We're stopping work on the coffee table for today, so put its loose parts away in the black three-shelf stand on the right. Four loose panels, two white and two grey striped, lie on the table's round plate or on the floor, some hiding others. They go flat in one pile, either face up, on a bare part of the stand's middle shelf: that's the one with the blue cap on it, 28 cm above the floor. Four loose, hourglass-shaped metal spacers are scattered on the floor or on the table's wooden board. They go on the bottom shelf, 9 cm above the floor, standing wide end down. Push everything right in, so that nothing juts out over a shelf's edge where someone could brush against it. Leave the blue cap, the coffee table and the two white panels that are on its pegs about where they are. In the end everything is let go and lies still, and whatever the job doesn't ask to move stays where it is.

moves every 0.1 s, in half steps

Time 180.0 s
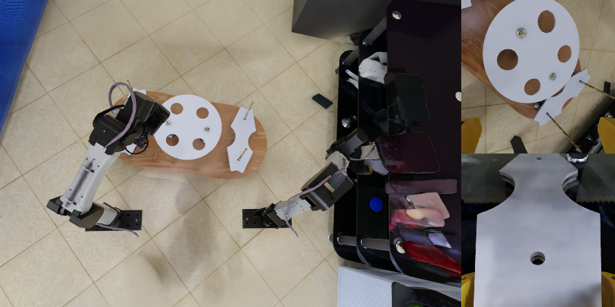C575 R678773316592537488487499401083 L464726326525588540559453566085

R506508501
R504510499
R504510499
R504510499
R504510499
R504510499
R504510499
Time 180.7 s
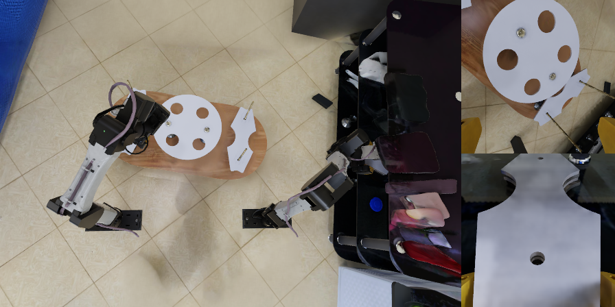C575 R679772316592537489489498401083 L464726326525588540559453566085

R502510500
R502510498
R500510498
R500510498
R500510498
R477498493502504500509
R452486491502506498509
R428482494502504498506
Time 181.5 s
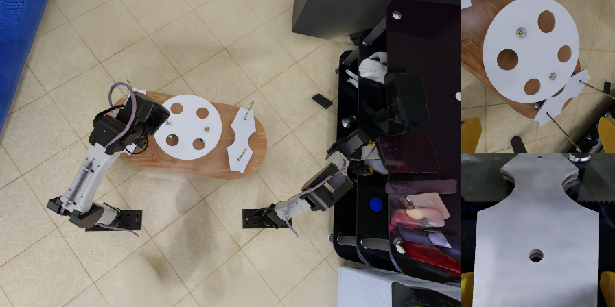C575 R677772316592538489489498401091 L464726326525588540559453566085

R412478495
R398470495501506496500
R391462490503508493500
R395458489506510489500
R407458485508512487500
